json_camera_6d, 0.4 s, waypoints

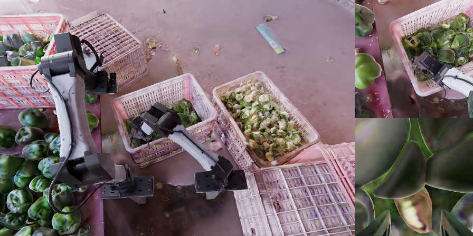R -187 124 1199, -17 26 95, 16 -95 28, 47. L -268 -108 692, -1 4 100, 100 -4 1, 98. Camera 1202, -2 -51 -86
{"right": {"position": [-0.187, 0.124, 1.199], "rotation": [-0.973, -0.203, -0.115, 0.164, -0.945, 0.282], "gripper": 0.047}, "left": {"position": [-0.268, -0.108, 0.692], "rotation": [-0.035, -0.999, 0.037, 0.999, -0.035, 0.007], "gripper": 0.098}}

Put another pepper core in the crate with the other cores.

{"right": {"position": [-0.183, 0.136, 1.223], "rotation": [-0.976, -0.196, -0.098, 0.160, -0.943, 0.290], "gripper": 0.047}, "left": {"position": [-0.268, -0.108, 0.692], "rotation": [-0.035, -0.999, 0.037, 0.999, -0.035, 0.007], "gripper": 0.098}}
